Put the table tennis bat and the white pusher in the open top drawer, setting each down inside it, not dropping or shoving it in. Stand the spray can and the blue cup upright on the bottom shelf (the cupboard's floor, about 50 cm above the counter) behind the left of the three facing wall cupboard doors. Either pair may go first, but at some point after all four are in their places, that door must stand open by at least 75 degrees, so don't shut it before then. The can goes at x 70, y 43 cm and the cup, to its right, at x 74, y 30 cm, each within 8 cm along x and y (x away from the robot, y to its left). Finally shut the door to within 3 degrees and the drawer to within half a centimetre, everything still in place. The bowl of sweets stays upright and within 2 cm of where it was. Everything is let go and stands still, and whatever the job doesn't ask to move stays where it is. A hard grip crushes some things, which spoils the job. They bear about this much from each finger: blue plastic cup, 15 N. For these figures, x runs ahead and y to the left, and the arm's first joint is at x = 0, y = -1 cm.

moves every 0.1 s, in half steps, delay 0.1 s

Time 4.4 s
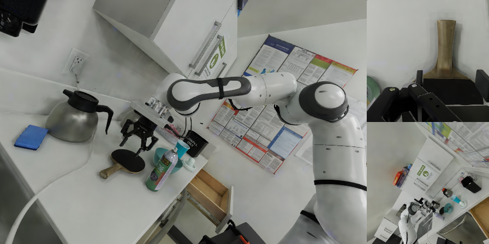C508 R481573385496598479401499517067e587453374

R486534498
R488526500
R490520502
R492518503
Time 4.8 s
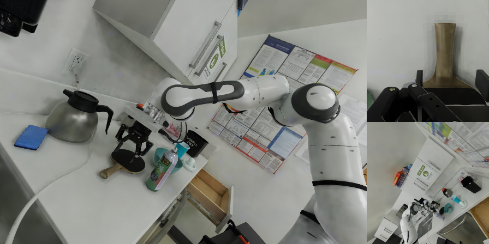C508 R480579383496598478402500519067e584456375

R492518503
R492518503
R494516503504502499500
R494512503
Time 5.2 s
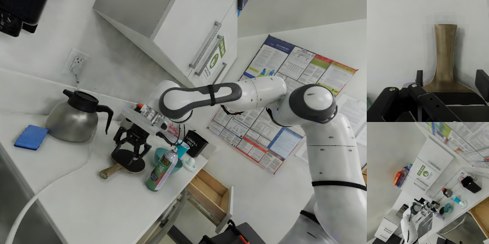C508 R480581382496597478402500519067e583457375

R495506505
R495502507
R493498507
R493498507
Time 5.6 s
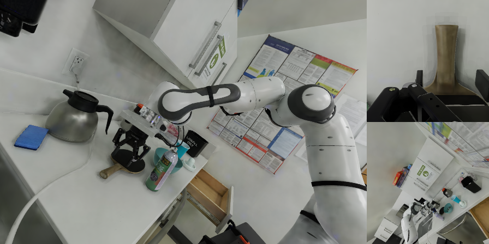C508 R480582382496597478402501519067e582458376

R495498505
R497500505
hold
hold
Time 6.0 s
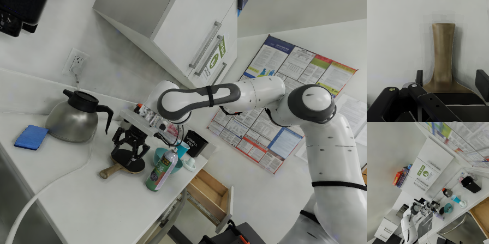C508 R479582383496598480402500519067e582458375

hold
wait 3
R503522493
R505544491502496502500
R504560489502498502500
